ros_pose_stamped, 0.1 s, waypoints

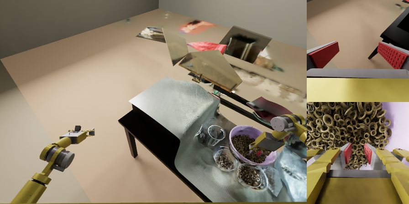R 433 -619 60, 1 1 -100, -39 -92 -1, 31. L 564 422 127, 73 1 -68, 0 -100 -2, 83. Base. Camera 60 0 927, 68 0 -73, 0 -100 0
right_pose: {position: {x: 0.4333, y: -0.6185, z: 0.0599}, orientation: {x: -0.980, y: 0.200, z: -0.004, w: 0.004}}
right_gripper: {position: 0.0308}
left_pose: {position: {x: 0.5638, y: 0.4221, z: 0.1267}, orientation: {x: -0.918, y: 0.003, z: -0.398, w: 0.007}}
left_gripper: {position: 0.0830}
base: {forward: 0.0000, left: 0.0000, turn_left: 0.000}

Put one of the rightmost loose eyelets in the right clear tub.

right_pose: {position: {x: 0.4337, y: -0.6184, z: 0.0590}, orientation: {x: -0.980, y: 0.197, z: -0.006, w: 0.001}}
right_gripper: {position: 0.0237}
left_pose: {position: {x: 0.5645, y: 0.4221, z: 0.1274}, orientation: {x: -0.917, y: 0.003, z: -0.398, w: 0.007}}
